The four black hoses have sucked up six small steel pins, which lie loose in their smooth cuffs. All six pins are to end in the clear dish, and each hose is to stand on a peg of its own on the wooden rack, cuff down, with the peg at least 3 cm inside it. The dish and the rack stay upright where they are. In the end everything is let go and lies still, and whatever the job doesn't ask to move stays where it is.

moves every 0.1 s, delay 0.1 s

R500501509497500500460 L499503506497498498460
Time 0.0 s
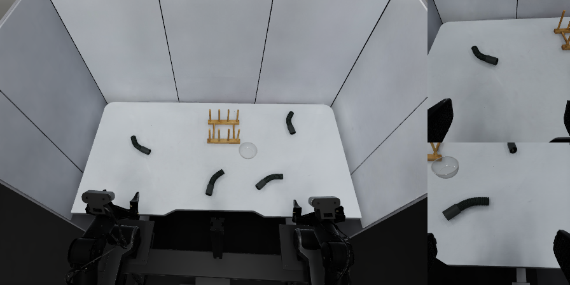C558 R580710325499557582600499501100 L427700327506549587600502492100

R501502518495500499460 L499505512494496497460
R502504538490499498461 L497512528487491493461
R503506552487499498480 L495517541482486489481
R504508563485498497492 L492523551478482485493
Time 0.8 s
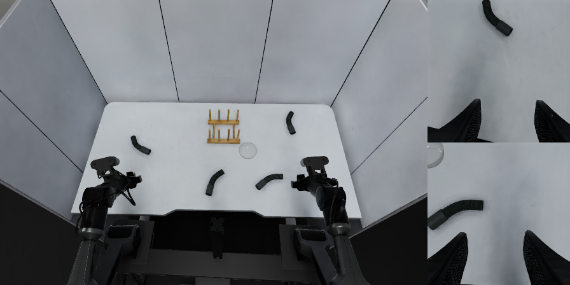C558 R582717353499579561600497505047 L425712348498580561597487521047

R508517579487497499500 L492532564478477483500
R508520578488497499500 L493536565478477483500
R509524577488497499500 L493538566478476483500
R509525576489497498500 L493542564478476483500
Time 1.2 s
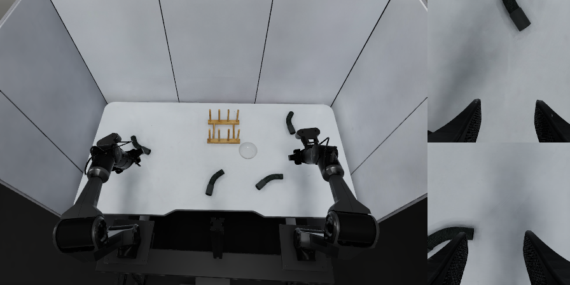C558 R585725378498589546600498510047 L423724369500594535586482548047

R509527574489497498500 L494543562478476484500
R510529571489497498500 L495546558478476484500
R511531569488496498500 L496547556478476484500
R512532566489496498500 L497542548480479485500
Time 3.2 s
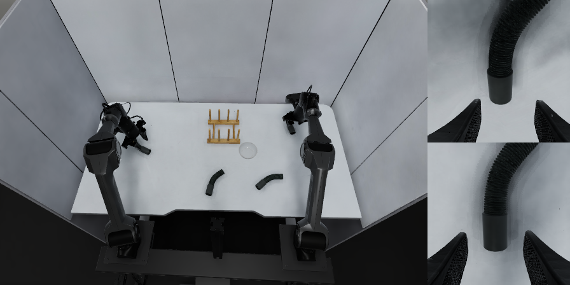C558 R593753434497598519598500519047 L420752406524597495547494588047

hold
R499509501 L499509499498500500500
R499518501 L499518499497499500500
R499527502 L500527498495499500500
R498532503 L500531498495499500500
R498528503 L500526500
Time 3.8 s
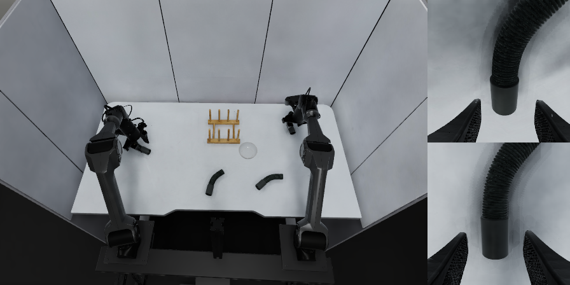C558 R593758434497598519598500519047 L420758404524596490546498589047

R498521503 L499519502499500501500
R498512502 L499510503
R499505502 L499505502
R499502501 L499502503
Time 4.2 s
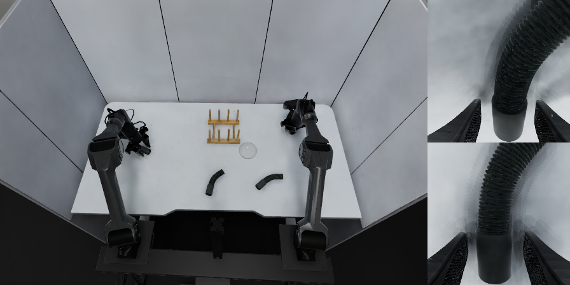C558 R593764434497598519598500519047 L420764404525596487545500589047

R498502501 L499501503
R499502501 L499501503
R499502501 L499501503
R498502501 L499501502
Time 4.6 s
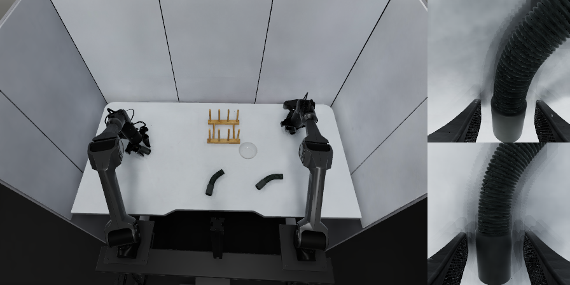C558 R593764435497598519598500519047 L420764404525596488545500589047

hold
hold
hold
hold
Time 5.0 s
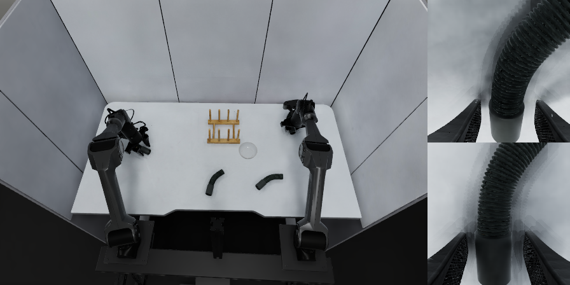C558 R593765435497598519598500519047 L420764405524596488545499589047

hold
hold
R500500500500499500473 L501500500500500499472
R500499500500499500473 L501500500500500499472
R500499500500500500485 L500499500500500500485
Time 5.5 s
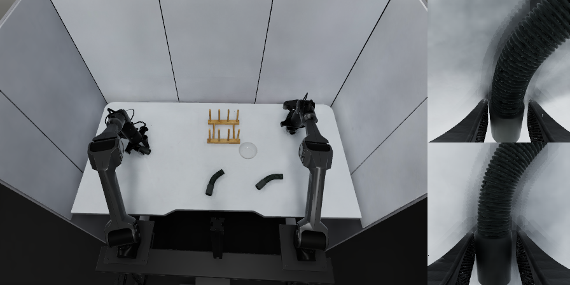C558 R593765435497598519598500519032 L420764405524596488545500589031

R500499500500500500492 L500499500500500500492
R500492498499501498492 L501493500503498498492
R501485496498503497492 L501487500506495496492
R503482482497505496490 L511482501509493495490
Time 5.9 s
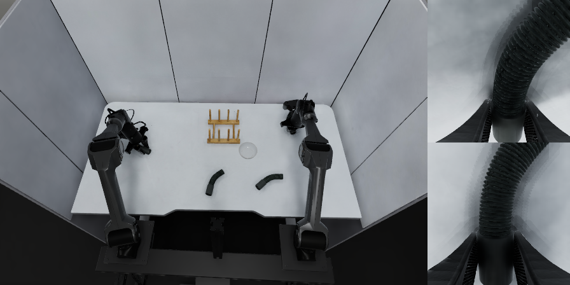C558 R593765435498598519598499519028 L420764404525596489545499589028

R506477471497507497490 L521478503512491494490
R509479455498508498490 L542477505516490494490
R511483447499509499490 L561478506518489494490
R513490437501510500490 L577481507518490494490
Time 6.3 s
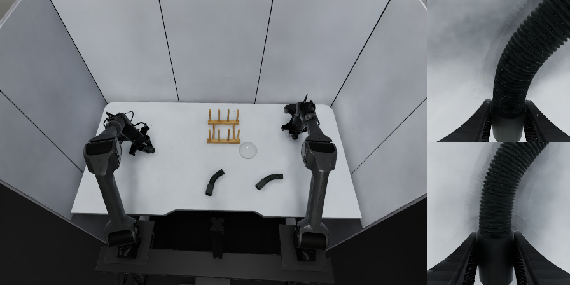C558 R593761422501599512599497514028 L428759404531595502536486592028

R516495432502510501490 L582483507518490494490
R515502434504510501490 L582484505517489494490
R514507439505510501490 L580485504517489494490
R510509459506509501490 L580486503516489494490
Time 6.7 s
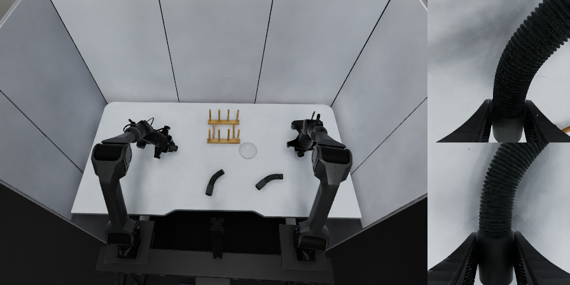C558 R596761398502599511600498505028 L456756403535591522527468591028

R507509475507508501490 L579486503517489495490
R504508492507507501490 L579486502517489495490
R503508498506507502490 L578486501518489495490
R502505499503506502490 L578487500519490495490
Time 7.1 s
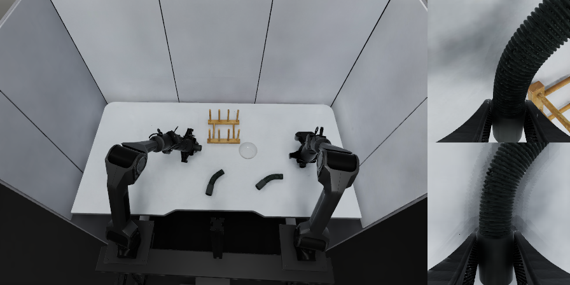C558 R598764390502598517600498499028 L483753403537584541518451585028

R502503498501505501490 L577491499519491495490
R502503498500504501490 L577494500520492496490
R502503497500503501490 L577492504522493497490
R501503497 L569492509525495501490
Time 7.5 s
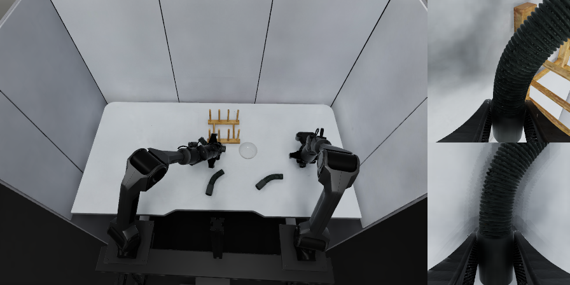C558 R598765390502598519600499496028 L510752400537572559509434574028

R501503497 L559493512526498506490
R502503498 L537495512522500508490
R502503497 L521495511517501509490
R502503497 L507495509511500506490
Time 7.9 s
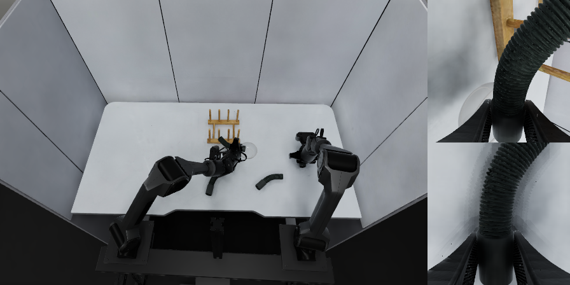C558 R598765390502598520600499496028 L529753401534557575512418556028

R501503498 L502494508506500504490
R501503498 L500494505503499501490
R501503498 L500494504
R501503498 L500494503
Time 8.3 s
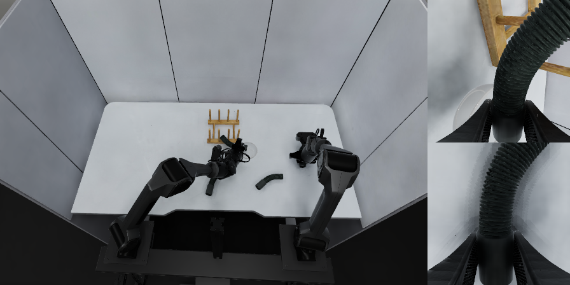C558 R598765390502598520600499495028 L531753403532554578516416551028

R501503498 L500494503
R501503498 L500495503
R501503498 L500496502
R501503498 L500497501
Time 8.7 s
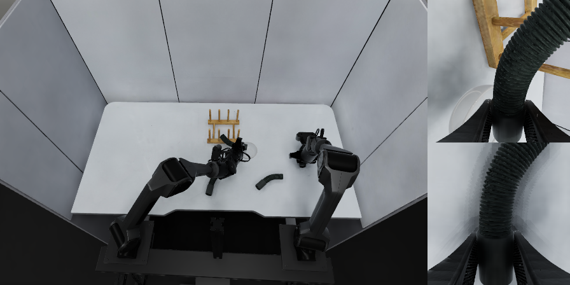C558 R598765390502598520600499495028 L531752403532553579516415551028

R501503498
R501503498
R501503498 L500500501504502504490
R501503497 L500500501507504509490
R501503497 L501501501511506515490
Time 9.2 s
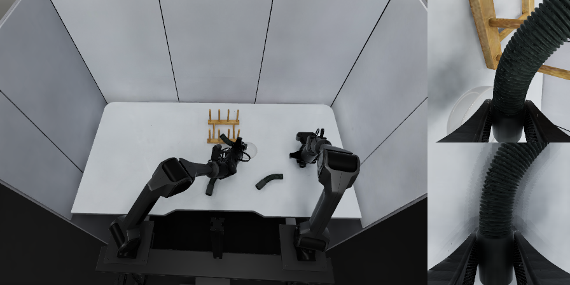C558 R598765390502598520600499495028 L530752404531552580517414549028

R501503498 L502503500514508519490
R501503498 L503503500515510522490
R501503498 L504502501516511522490
R501503498 L505500501516512522490
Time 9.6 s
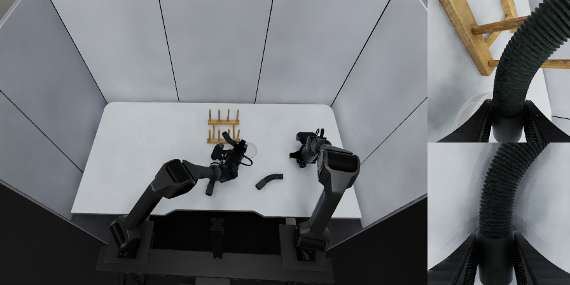C558 R598765390502598520600499495028 L530752404529545584537414534028

R501503498 L505499501516512522490
R501503498 L506498500515513522490
R501503497 L506498500515513522490
R501502498 L506497499515514522490
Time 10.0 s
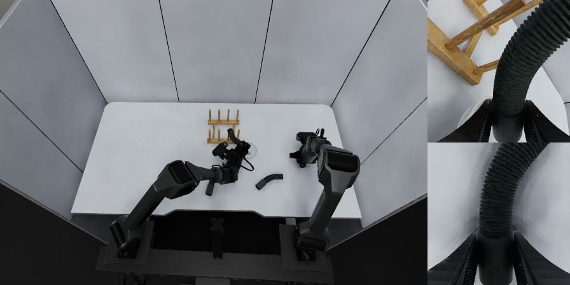C558 R598765390502598520600499495028 L532751405531537588559420512028

R501502498 L506497498515514522490
R501503498 L505492497516515523490
R501503498 L505487497517516524490
R501502498 L502480498517516523490
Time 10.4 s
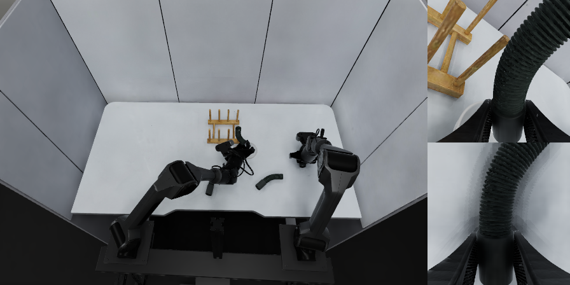C558 R598765390502598520600499495028 L535749404538529588576436488028

R501503498 L499472500517516520490
R501503498 L484465505518516517490
R501503498 L471464508518516517490
R501502498 L454466513518516516490
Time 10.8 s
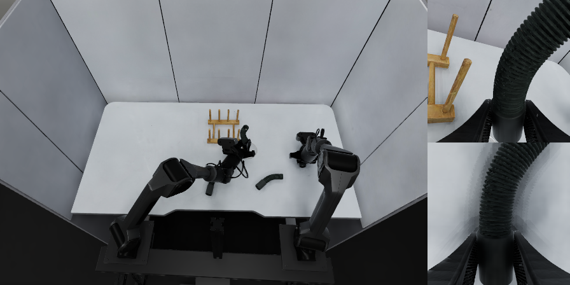C558 R598765390502598520600499495028 L534741403550522584583459462028

R501502498 L444467515517516516490
R500503497 L438472516516516514490
R500503498 L437477516515515512490
R501502498 L440487516513514511490
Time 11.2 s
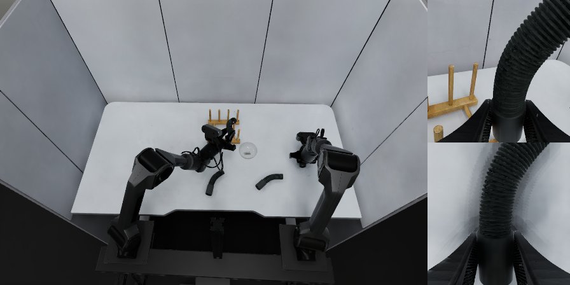C558 R598765390502598520600499495028 L516731410561515578579483442028

R500503498 L444495516511513510490
R500503498 L458500511507510507490
R501502498 L470502507504507505490
R500503498 L484502502501504502490
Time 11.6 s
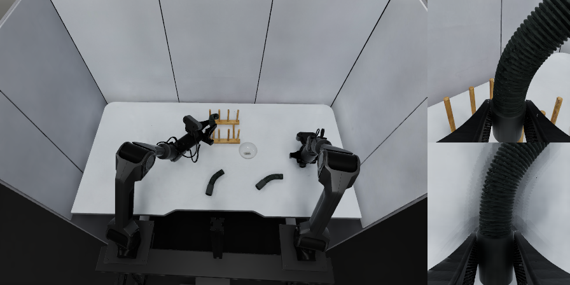C558 R598765390502598520600499495028 L498729417569512571572500430028

R500503498 L493501500
R500502498 L497501500
R500502498 L497500500
R500502498 L497500500
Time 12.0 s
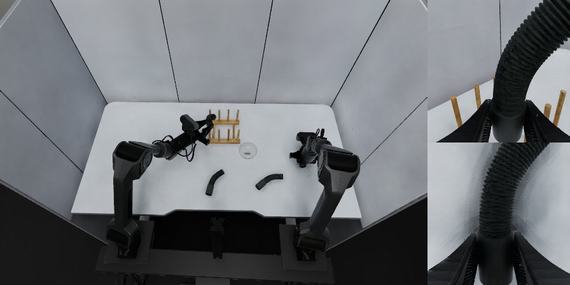C558 R598765390502598520600499494028 L496729417571513569570503428028

R500503498 L497500501
R500502498 L497500500
R500502498
R500502498
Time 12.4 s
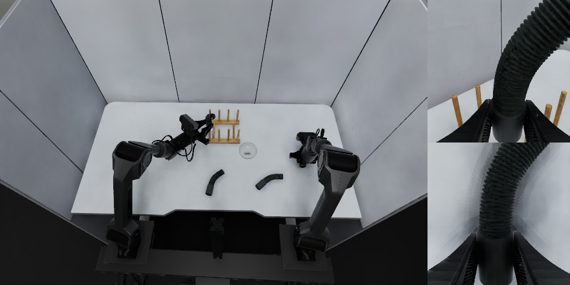C558 R598765390502598520600499494028 L496729418571513570570501429028

R500502498
R500502498
R500502498499501500520 L500506499
R500502498499501500520 L499511499498500501490
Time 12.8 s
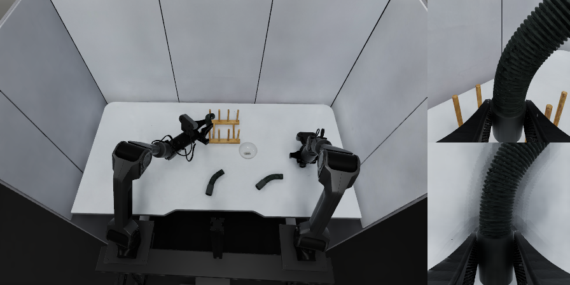C558 R598765390502598520600499494031 L496729418571512570570501429028

R500499498493500500513 L499515499497500501490
R500494500488499500500 L499521500496500502490
R500494501478498500500 L500527501495500502490
R499494500472498500500 L501530502495500502490
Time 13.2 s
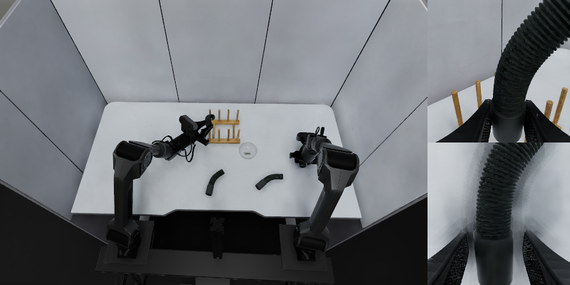C558 R599766389501599511600500493046 L495732418571514569570500429028

R498495499474498500500 L502536503494500502490
R497496498478497500500 L503539505494500502490
R497497497487498499500 L502539505494500502490
R497497498493498499500 L501538503494500502490
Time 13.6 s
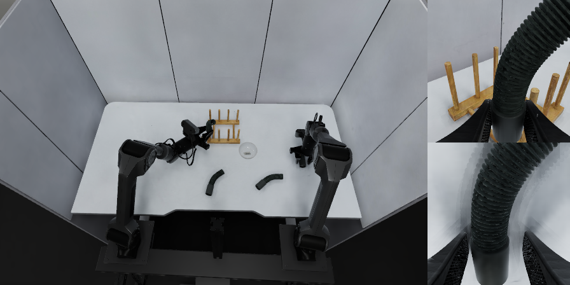C558 R599766390499599485600500493046 L496743418570520568570497429028

R497497499497498499500 L501530502496500502490
R497497499 L501523501497500502490
R497497499 L501513501
R497497499 L501507502
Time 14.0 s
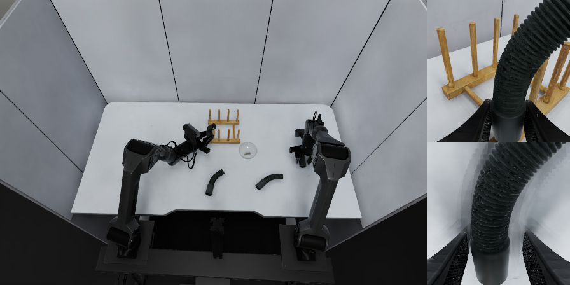C558 R599766389500598482600499494046 L496752417570525567570494429028

R498497500 L501504502
R499498501 L501504502
R500498502 L500504501
R501498502 L500504501
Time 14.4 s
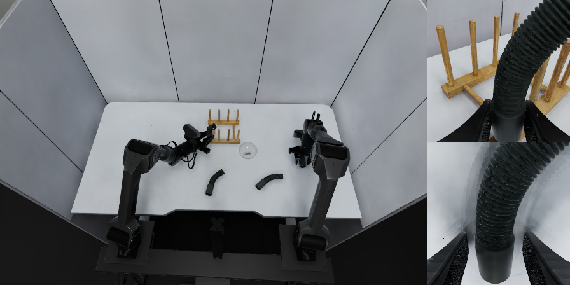C558 R599766389500598480600499495046 L496752418570525567570494429028

R501498502 L500503501
R501498502 L500502501
R501498502
R500499502
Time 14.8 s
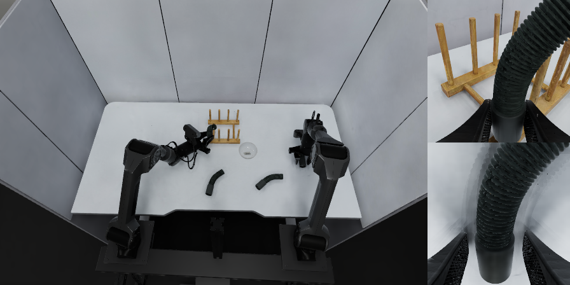C558 R599766389500598480600499495046 L496753418570525567570494429028

hold
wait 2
R500499500500500500473 L500500500500500500519
R500499500500500500473 L500500500500500500519
R500499500500500500485 L494496494497499502513
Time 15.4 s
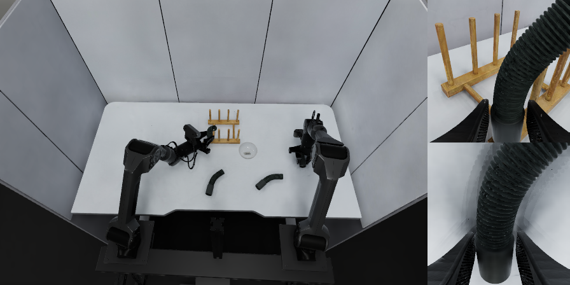C558 R599766389500598481600499495031 L496753418570525567570494429039

R500499500500500500492 L488492488495498503500
R500495500500504503492 L482490480489495506500
R501490499500507505492 L480487475485492509500
R494487499500511508490 L486493466479490512500
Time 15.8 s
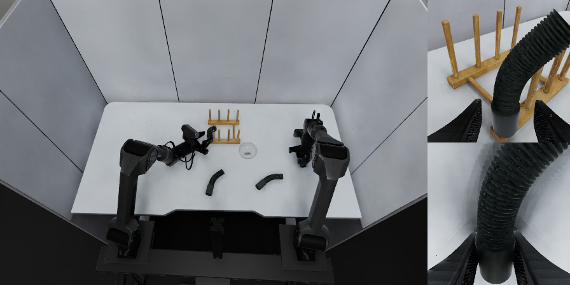C558 R599765389500598480600499495028 L492751414567533567572494431046

R488485499500514509490 L494499458474488515500
R469485503501516512490 L502505450470488516500
R454486507502518513490 L505509446468487516500
R439487513503517514490 L505511444467487516500
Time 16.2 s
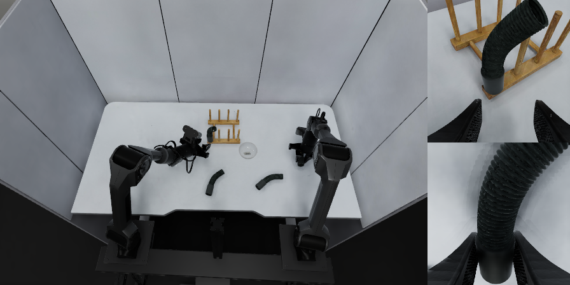C558 R594762389488598481598508481028 L490749402550560562581492442046

R430486518503515514490 L505510442467487516500
R426485523503513514490 L507507442467487516500
R427484526503512513490 L509504441466487515500
R428486526503511512490 L509503439466488516500
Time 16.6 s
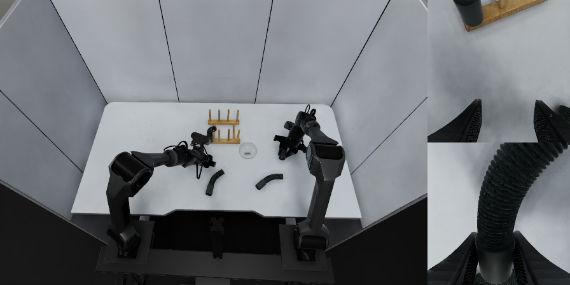C558 R573757396473596488592522467028 L492753384528587541589492456046

R429489525502509511490 L508503437465488516500
R435493525505507508490 L507505439467489515500
R442496525508505506490 L505507441468489515500
R458499521509504503490 L503505454475492512500
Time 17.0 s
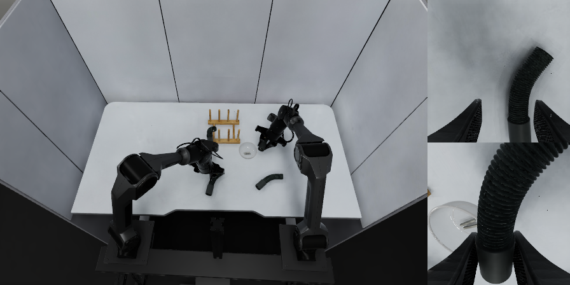C558 R551754405464593495587531461028 L495752367508599510595495469046

R471501518510503502490 L502503465481494510500
R485501511506502501490 L500501479489496506500
R494501507503502501490 L499501487494498504500
R497501503 L498501491496499502500
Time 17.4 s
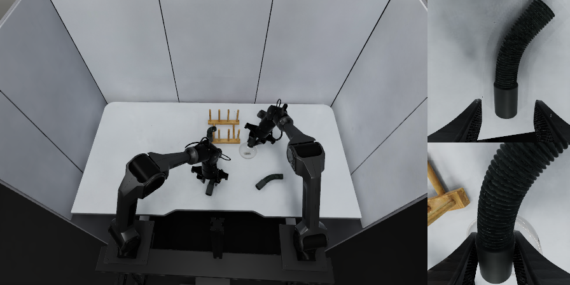C558 R542754409463593503586535463028 L496753358499600493597499476046

R498501503 L499501493497499502500
R498501503 L499501494
R498501503 L499501495
R498500503 L499501495
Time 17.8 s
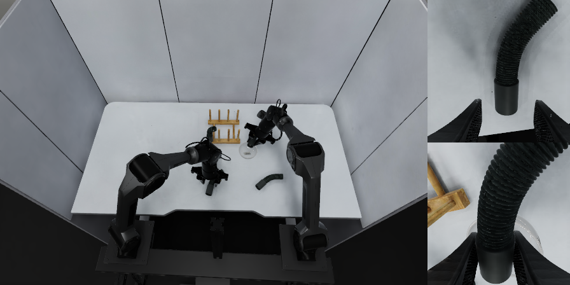C558 R542754409463593503586535463028 L496753357498600492597500476046

R499500502 L500501497
hold
hold
hold
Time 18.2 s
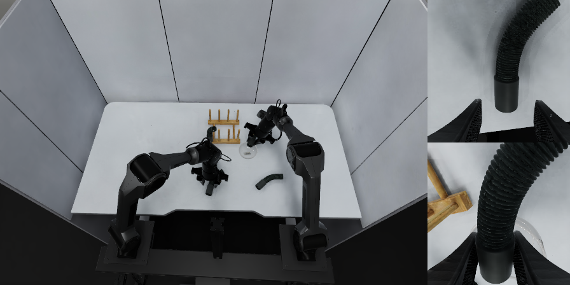C558 R542754410463593504585536462028 L495753356497600490597500477046

hold
R500501500506498498490
R499502501511497495490
R498502500519494492490
R497499501524492489490
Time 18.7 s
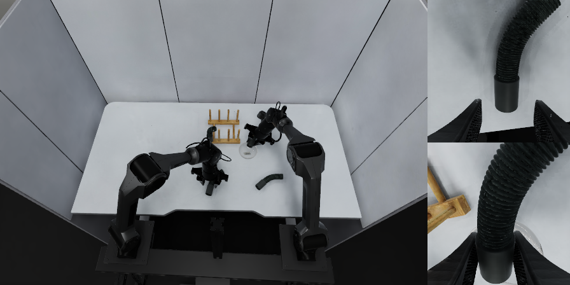C558 R542756410465593509586536464028 L495753356497600490597500477046

R498496501527490488490
R498494502529490488490
R498492502529489489490
R498490502530488490490
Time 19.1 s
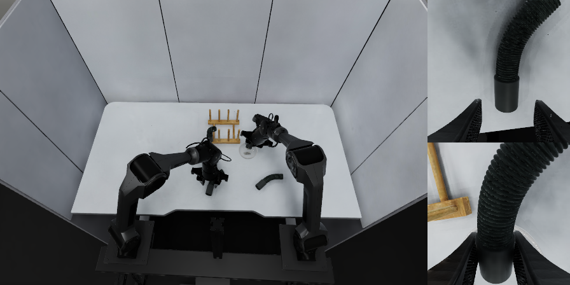C558 R540756410475591532593532481028 L495753356497600490597500477046

R497487501530487491490
R496485500530486493490
R495476498531483495490
R495468497532481497490
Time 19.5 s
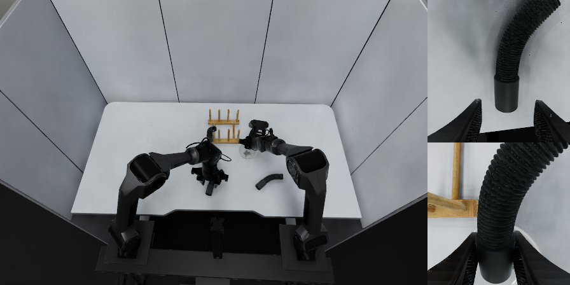C558 R539754409477580555597526503028 L495753356497600490597500477046

R493462500531479499490
R492460504529479501490
R494461519529476502490
R494462531529474502490
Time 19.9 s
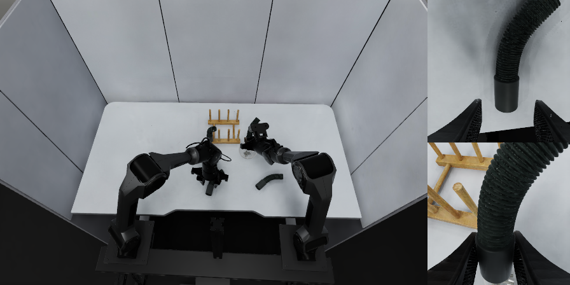C558 R538744410465560572593518531028 L495753356497600490597500477046

R490466542529471503490
R485471548527468503490
R479476550526467504490
R475479549524466504490
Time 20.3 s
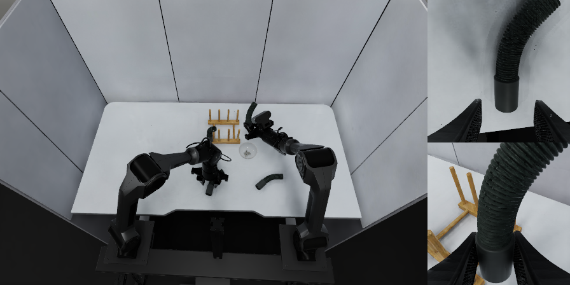C558 R535733425441535573579506561028 L495753356497600490597500477046

R474485543521469503490
R476489537519471502490
R482495525514478501490
R487498516510483501490
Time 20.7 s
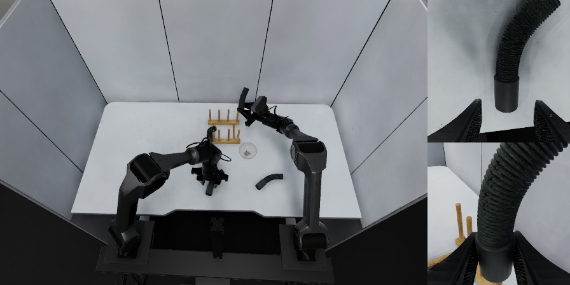C558 R528728442418515555555490583028 L495753356497600490597500477046

R493500507505491500490
R497500502502495500490
hold
hold
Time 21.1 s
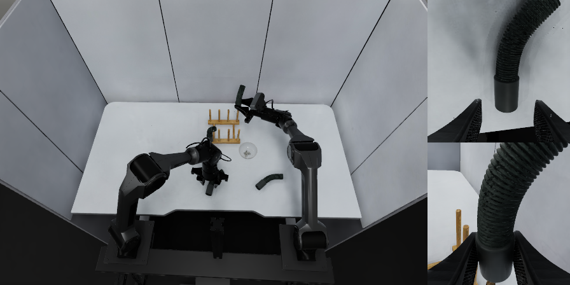C558 R525729445413511547546485588028 L495753356497600490597500477046

hold
hold
hold
hold
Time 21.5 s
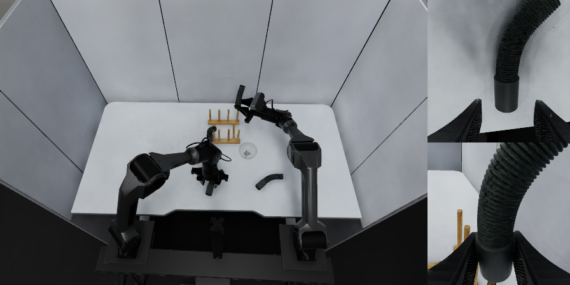C558 R525728445412511547545485588028 L495753356497600490597500477046

hold
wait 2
R501505500 L500508500
R501510500498500500490 L500517499
R501514500 L500526499
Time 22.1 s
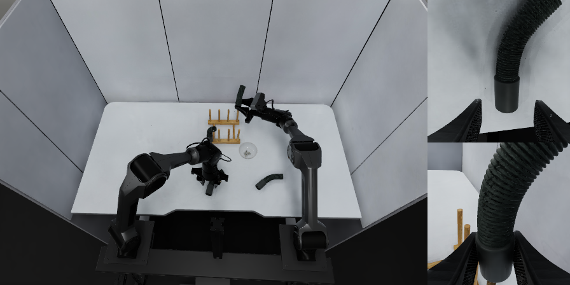C558 R526729445412512546545485588028 L495754356497599490597501477046

R501517501497501500490 L499531499
R500519502 L499528499
R500521503498500500490 L499522499
R500528505497500500490 L499512500
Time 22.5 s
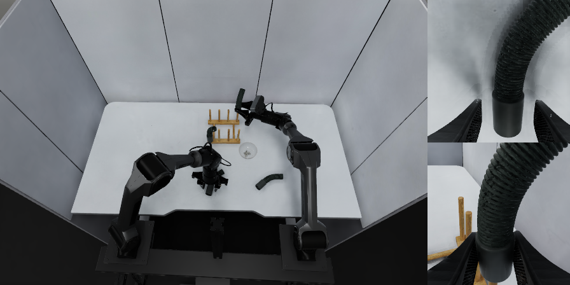C558 R526735445412513546545488589028 L495762356496599490597501477046

R500533505497501500490 L499506500
R500535503496501500490 L499503500
R500536501496501499490 L499503499
R501527501497501500490 L498503499
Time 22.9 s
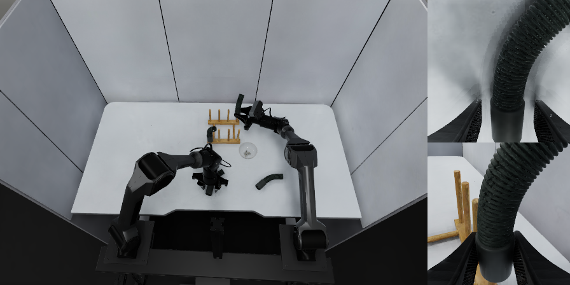C558 R526746445412515545545492589028 L495764356497599490597501477046

R501519502498501500490 L498502499
R501509502
R501502502
R501499502
